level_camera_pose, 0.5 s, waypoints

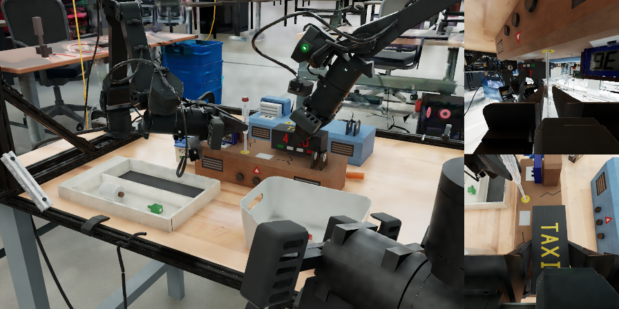R 143 320 862, -43 87 24, 50 0 87, 46. L 18 294 870, 95 17 26, -26 0 96, 12. Camera 426, 0 38 92, 100 1 0
R536580465457587524550500587046 L504573468595517526474500596012

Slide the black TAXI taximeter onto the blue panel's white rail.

R538580464458587524550500587000 L504573468595518526474500596000
